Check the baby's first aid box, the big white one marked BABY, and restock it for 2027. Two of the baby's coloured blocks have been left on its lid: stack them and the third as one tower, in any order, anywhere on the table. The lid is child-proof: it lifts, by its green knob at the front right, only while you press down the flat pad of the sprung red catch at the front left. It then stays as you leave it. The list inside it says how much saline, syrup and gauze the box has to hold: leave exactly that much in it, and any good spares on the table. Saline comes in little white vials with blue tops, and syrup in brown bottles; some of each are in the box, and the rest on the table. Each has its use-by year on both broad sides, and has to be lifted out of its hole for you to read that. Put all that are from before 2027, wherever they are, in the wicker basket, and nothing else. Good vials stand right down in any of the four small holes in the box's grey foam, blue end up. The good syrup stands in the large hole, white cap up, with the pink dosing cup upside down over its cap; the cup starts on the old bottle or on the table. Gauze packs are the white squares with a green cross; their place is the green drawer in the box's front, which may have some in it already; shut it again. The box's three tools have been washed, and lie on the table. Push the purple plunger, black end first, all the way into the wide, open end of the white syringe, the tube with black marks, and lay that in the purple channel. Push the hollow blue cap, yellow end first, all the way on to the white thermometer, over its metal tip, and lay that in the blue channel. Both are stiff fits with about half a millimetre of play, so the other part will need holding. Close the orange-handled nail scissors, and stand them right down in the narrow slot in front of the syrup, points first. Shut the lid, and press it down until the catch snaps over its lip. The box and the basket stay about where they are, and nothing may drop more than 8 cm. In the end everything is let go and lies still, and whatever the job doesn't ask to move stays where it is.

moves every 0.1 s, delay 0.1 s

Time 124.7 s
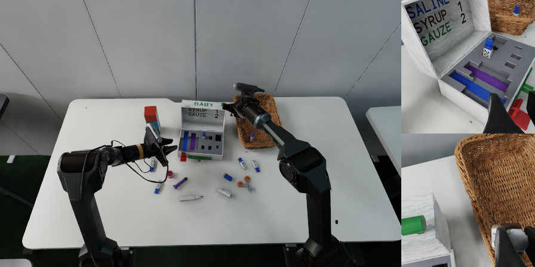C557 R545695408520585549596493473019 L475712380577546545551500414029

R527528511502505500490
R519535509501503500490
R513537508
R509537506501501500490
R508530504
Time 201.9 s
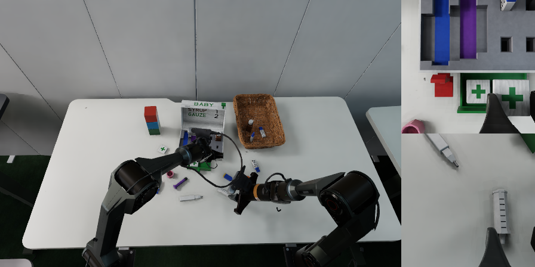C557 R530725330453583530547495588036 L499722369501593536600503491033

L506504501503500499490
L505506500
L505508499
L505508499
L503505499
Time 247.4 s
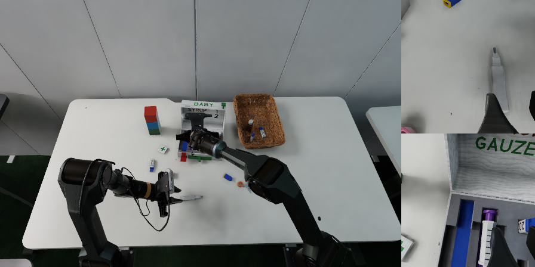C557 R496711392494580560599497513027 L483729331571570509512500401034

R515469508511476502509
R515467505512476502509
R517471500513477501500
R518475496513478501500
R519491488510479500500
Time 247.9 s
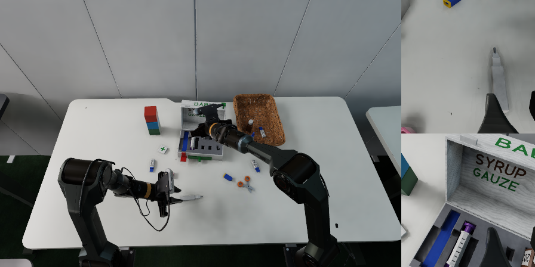C557 R505700393474570566591495541035 L483729331571570509512500401034

R520505482508479498500
R519518477505481497500
R517524475502484497500
R514525475501486497500
R514523474501487498500
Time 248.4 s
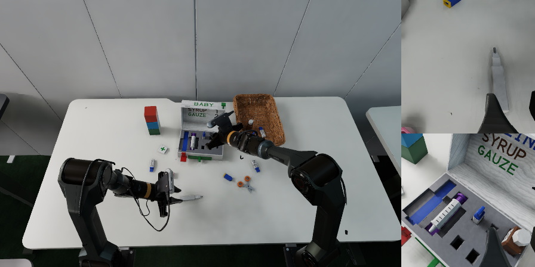C557 R514708384462570561579490560035 L483729331571570509512500401034

R515522472501488499500
R515522470500489500500
R515520468500489501500
R515518467500490502500
R514516466500490502500
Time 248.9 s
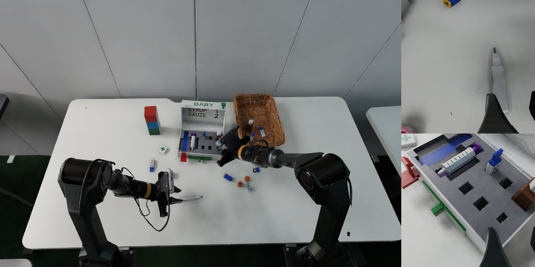C557 R523719372456572553569490571035 L483729331571570509512500401034

R514514464501490503500
R513512462501490503500
R511509464501491504500
R507504474501494503500
R505501478502495504500
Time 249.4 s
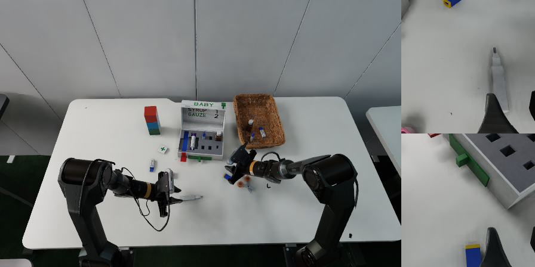C557 R529726358449573546561492579035 L483729331571570509512500401034

R504499479502495504500
R504499480501496504500
R503498483501497503500
R502498485501497503500
R501497488502497502500
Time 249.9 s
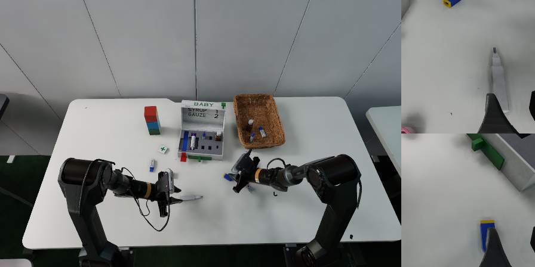C557 R532727351446572544558494581035 L483729331571570509512500401034

R501497489502497502500
R501497488502498503500
R501497488501498503500
R501496489501498503500
R500496493501499502500
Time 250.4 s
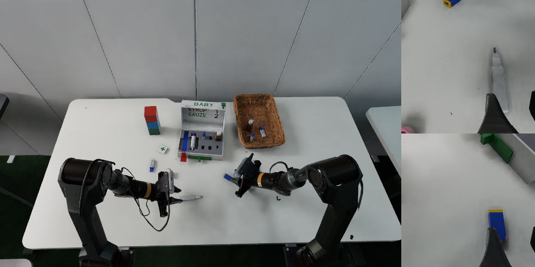C557 R533728348444571543557495582035 L483729331571570509512500401034

R499496495
R498496496
R498496496
R498496496
R498497497
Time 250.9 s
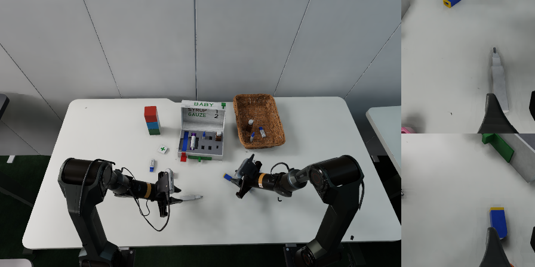C557 R533727347444571543556495583035 L483729331571570509512500401034

R499498498
hold
hold
hold
hold
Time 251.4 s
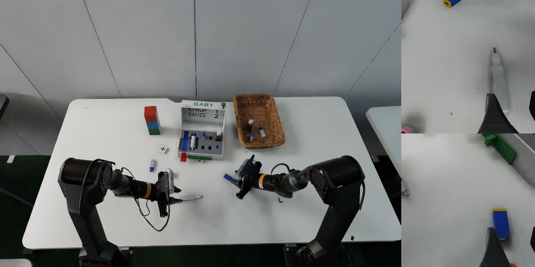C557 R533726346443570543556494583035 L483729331571570509512500401034

R497503502 L503503501
R494506503500499501500 L506506501
R491512506 L510511503
R488515508 L513513503
R488514510 L512513505
R491509508 L509508506
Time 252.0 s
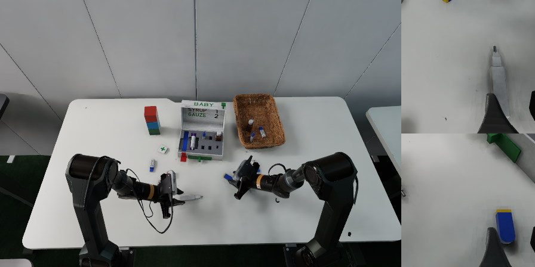C557 R530730348442570542556495583035 L486734331571570508513499401034

R492508507 L508506506
R492507507 L508505505
R492508507 L508506504
R492508507 L508505504
R493507506 L507504504
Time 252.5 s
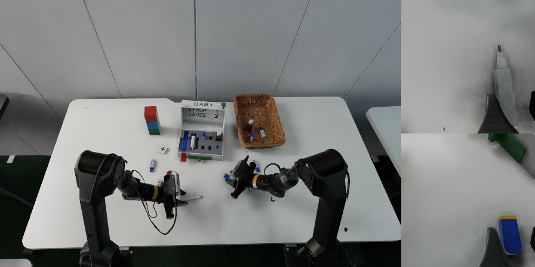C557 R528733349442570543556495583035 L488737331571570508513499401034

R494506506 L507503504
R494506505 L508502504
R495504505 L507501504
R496503504 L505499504
R497502503 L504498504
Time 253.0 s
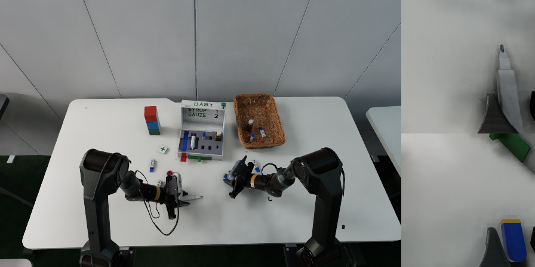C557 R527735350442570543556495583035 L489739332570571509513499401034

R497502503 L504498503
R497501503 L504498503
R497501503 L504498503
R498501502501500500473 L503498502501501499474
R498501501501500500473 L502498501501501499473
R499501500501500500486 L501498501501501499487
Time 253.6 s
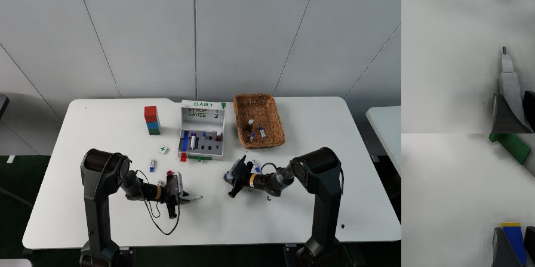C557 R526735351442569543555495583016 L490738332571570509513500401016

R500500500500500500493 L501499500500501500492
R500500500500500500493 L501499500500500500492
R500501500500500500493 L500500499500500500492
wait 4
R500497500 L500496499
R500493500 L500493499
R501484498500498499490 L503486502501501499490
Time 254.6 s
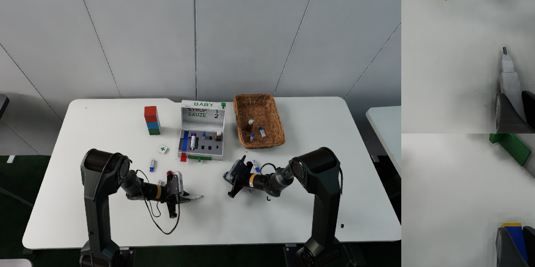C557 R526735351442569544555494583016 L490737333571570510512501401016

R501476496501497498490 L505481504502502499490
R504471491503494496490 L512478510505505498490
R508471486505491493490 L518477517508507497490
R511476480506488490490 L525479524511510496490
R514481477507486489490 L530481526513511495490
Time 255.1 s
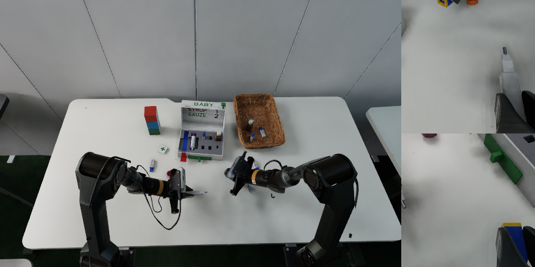C557 R527724349441569543546485587016 L496730337574566509504509400016

R512489481505489491490 L525486520510509495490
R514490482506489490490 L527488517510509495490
R516490483508490489490 L528488516510510495490
R515491486507492490490 L525489514509510495490
R514494488506493491490 L524490511508509496490
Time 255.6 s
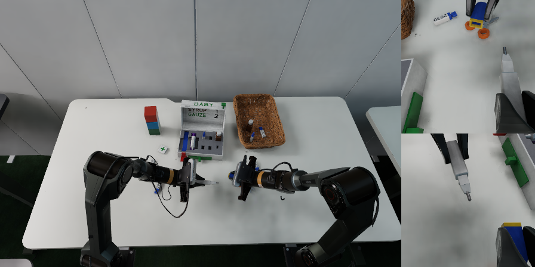C557 R530718342443571540528471591016 L508724345580559508492523403016

R513495490505494492490 L521491508507507496490
R513496491505494493490 L520492507507506497490
R512497492504495494490 L517493506506505497490
R510499494502498495490 L511495505504503498490
R509500495502499496490 L509496504503502498490
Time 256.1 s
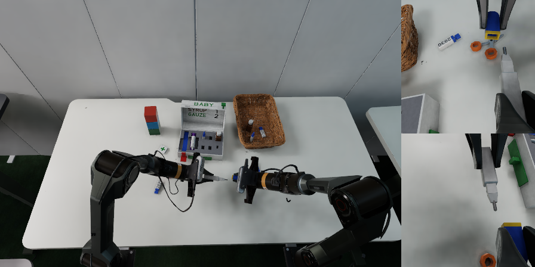C557 R533716339444572540518463591016 L515721347583555505485532406016

R508501496501500497490 L509496503502502499490
R508500495501499497490 L510495503502502499490
R508500496501500497490 L510495503502502498490
R508500496501500497490 L509496503
R507501497 L508497502501501499490
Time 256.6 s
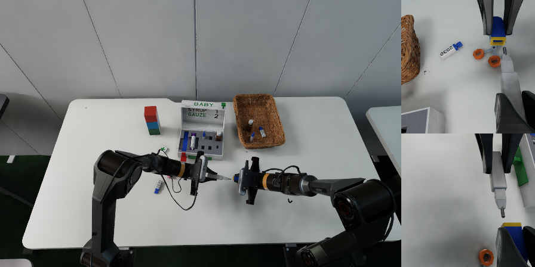C557 R534716339445573541516461591016 L518720347584554504483534408016

R506501497 L507497502
R506501497 L505498502
R506501497 L503499502
R505501498 L502499503
R503501499 L502499503
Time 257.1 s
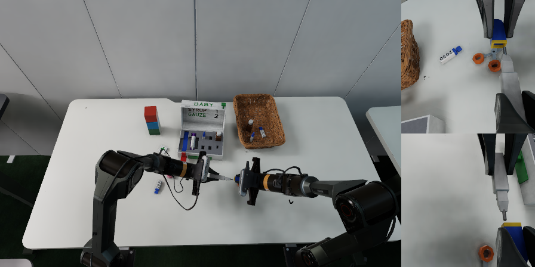C557 R535716338446573541515460591016 L519719347584554504481535408016

R502501500 L502499503
L501499502
L501499502
L500500502
hold
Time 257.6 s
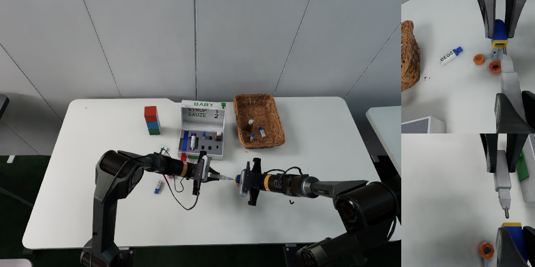C557 R536716338446574541515460591016 L520719347584553504482535408016

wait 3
L501501501500499501490
L502501500
L502501500500499502490
hold
L502500500
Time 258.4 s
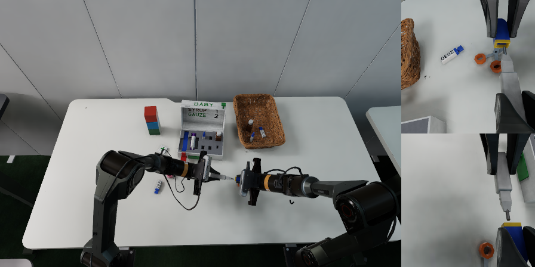C557 R536716338446574541515460591016 L520720347584555504483534408016

L503498500
L505497500
L507497499
L508497499
L508497499
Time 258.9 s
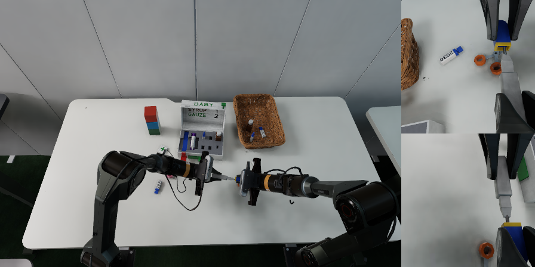C557 R536716338446574541515460591016 L523720347583555504482534408016

L506497499
L505498499
L503498500
L502498500
hold
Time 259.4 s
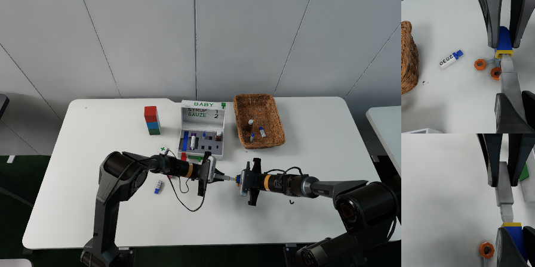C557 R536716338446574541515460591016 L524719346583555505482534408016

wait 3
R497498500500499501490 L502497499501500499490
R495497499 L504495497
R493496500501498502490 L505494496501501498490
R491495501501498503490 L506493495501502498490
R489494501501498503490 L506493495501502497490
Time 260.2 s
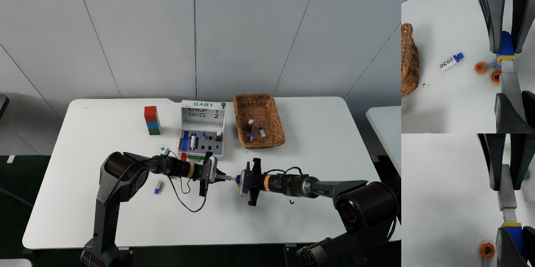C557 R535716338446573541515461591016 L526719346584554505483534408016

R488494502501498504490 L507492495501503497490
R489495502501499503490 L506492496501503497490
R488495503501499503490 L507492496501502497490
R486495504501499503490 L509492495501502497490
R486495503501498503490 L509492494501503497490
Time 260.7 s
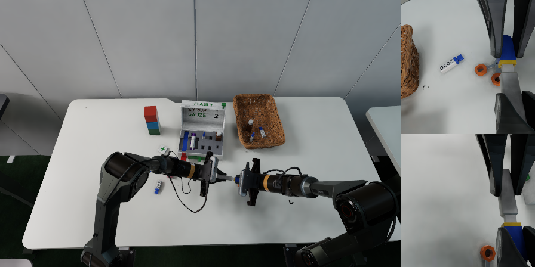C557 R535716338446573541516461591016 L526719346584554505483534408016

R485495503502498503490 L510492494501503497490
R487495503502498503490 L510491494501503497490
R489495503502498503490 L507492495501502497490
R490495503501498503490 L507492495501502497490
R490494502501498503490 L507492495501503497490
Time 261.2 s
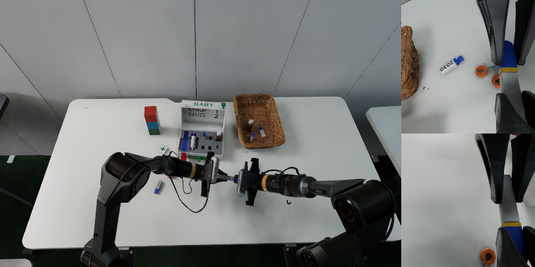C557 R533716338446573541516460591016 L527718346584554505483535408016

R490494502501498503490 L507492495501503497490
R490494502501498503490 L507492494500503497490
R491495501501498503490 L506493495500503497490
R491494501501498503490 L506493495500503497490
R493496501501498502490 L505494496501502498518
R495497502501499501490 L503496498501501498518
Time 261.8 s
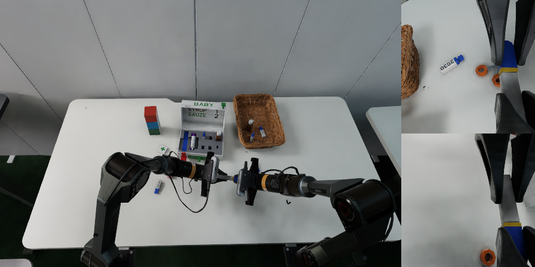C557 R533716338445573541515461591016 L527718346584554505483535408021

R498498502 L501497499501501499512
R504502502500501498490 L495502505501499501500
R507505502499502497490 L491505507501498503500
R507505502499502497490 L491505508501498503500
R508505502499502497490 L491505508501498503500
R507504502499502497490 L492505507501498503500
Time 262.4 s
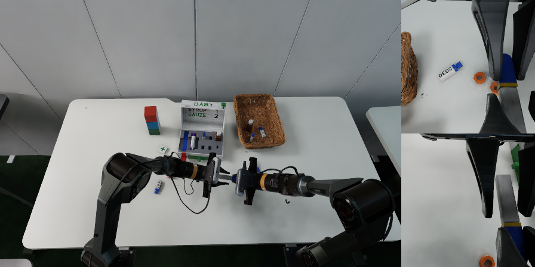C557 R532715338444572541515460591016 L529717344585553504483535408033

R506504501499502497490 L492505507501498503500
R506504502499502498490 L492505507501498503500
R506503502 L492505506501498502500
R504502501 L493504505
R504502501 L496503502
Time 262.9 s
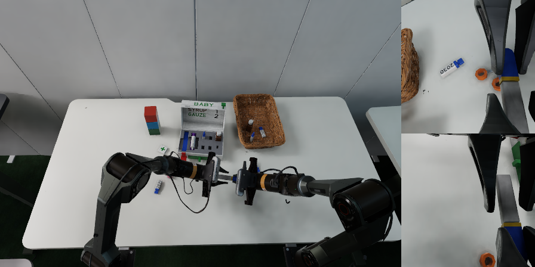C557 R532716338445573541515461591016 L528718346584554506484535408033

R503501501 L497502501
L499502499
L499501498
L499501498
hold
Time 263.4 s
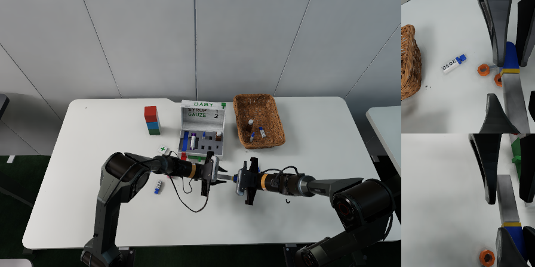C557 R533716339446573541515461591016 L527719346584555506484535408033

hold
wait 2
L496497501
L492495501
L485489501501498500500
L481484501501497499500
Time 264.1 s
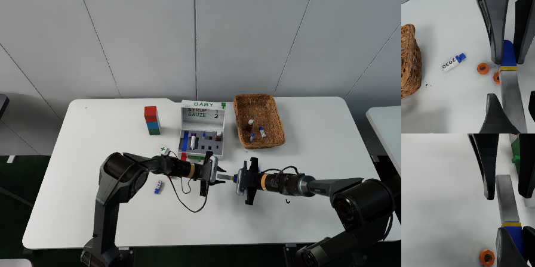C557 R533716339446573541516461591016 L524717347583555507485536408033

L478479502503492498500
L478476504505489497500
R498501501499501500490 L477476506507484497500
R497501502498503500490 L476478510508480498500
R494502505495508500490 L470484510507477500500
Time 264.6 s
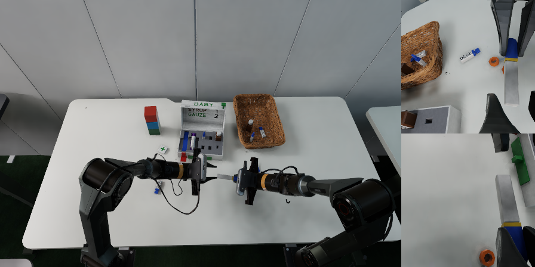C557 R533716339447574541516461591016 L514707348582551525502542409033

R492503509492512500490 L466488509507476502500
R490504512490517500490 L461494506505476504500
R489504513489520501490 L458498504503477506500
R492503509492515501490 L471500502501484504500
R491502509492516501490 L472504507498485505500
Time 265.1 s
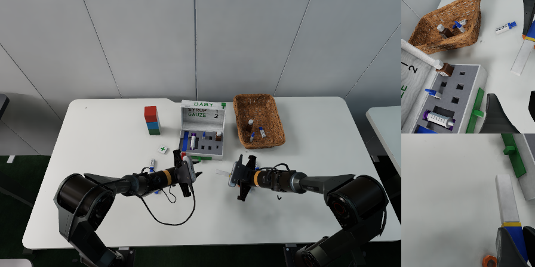C557 R530717343455579542535472589016 L497704351566553553527549417033

R489501510491518501490 L469507511496483505500
R490500508493514501490 L476507509496487504500
R490500508494516502490 L475510516494486504500
R489500508494517502490 L474511523491484504500
R490500506495514501490 L480508520493487503500
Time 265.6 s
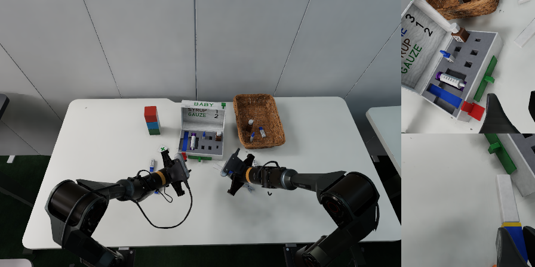C557 R526717347464582544554480582016 L487708355551561561538547420033

R489499506495516502490 L478509523491485502500
R487498506495519503490 L475511525489483502500
R490498504496515503490 L481510519491487501500
R489497504497517503490 L478511519490485501500
R487497505497518503490 L474512520489483501500
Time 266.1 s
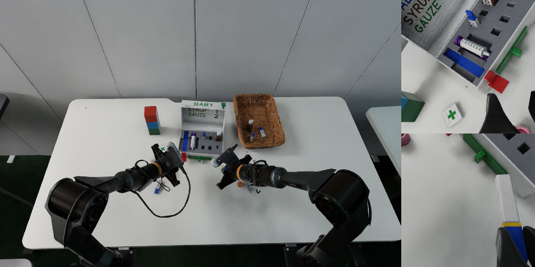C557 R521717350471584546573488568016 L477711363536570562552540424033

R483495505497522505490 L469512521487479501500
R482493505497523505490 L467512521486478501500
R479493511498523505490 L467512517485478500500
R476492517500521504490 L467512515485478500500
R475493524503518503490 L471511511486480499500
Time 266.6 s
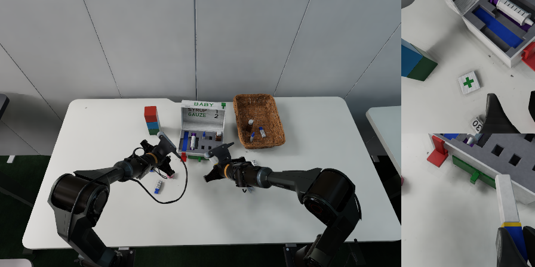C557 R512714355480584551590496543016 L463715371517581556571530436033

R473493528504515501490 L475509508488482498500
R474494528505512500490 L479508506490485498500
R473495528506511499490 L482506504490487499500
R472497528506511499490 L483506503490487499500
R471498530506511499490 L483505503490486498500
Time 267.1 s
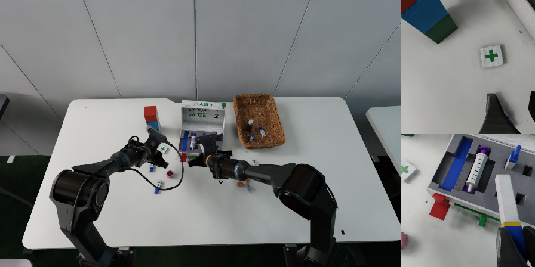C557 R501713368489579560597495525016 L452718372506588546583521449033

R479498521505508499490 L488505503493489498500
R479499520505510500490 L487504502493488498500
R475501521506512501490 L486504501492487498500
R471501524506513501490 L485504501491486498500
R473505519506514501490 L484504500489485497500
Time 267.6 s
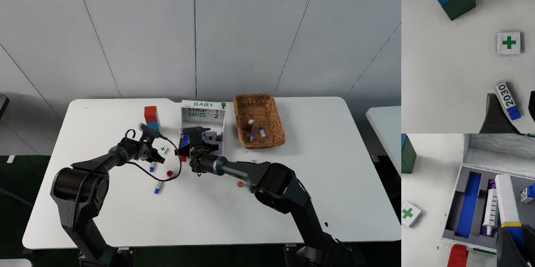C557 R490714380498574567599494510016 L446719372501593537591515461033

R478507513505513501490 L484504498489485497500
R482508508504511501490 L486503498490486497500
R489505503502507500490 L492503498493490498500
R492504500502506500490 L492502498492489498500
R493504498502505500490 L491502498492488497500
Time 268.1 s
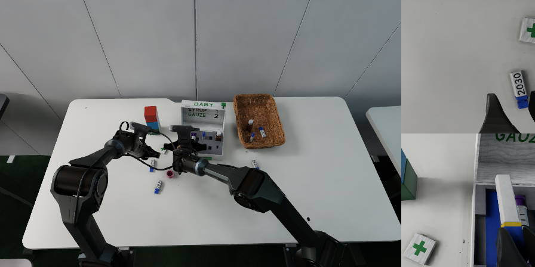C557 R483718385506570571600495496016 L440720371498597526596509475033

R493505497502504500490 L490501497491488497500
R494504497 L492502498493490497500
R496502497 L494501497493491498500
R497499497 L494501497493491497500
R497499497 L494500497493490497500
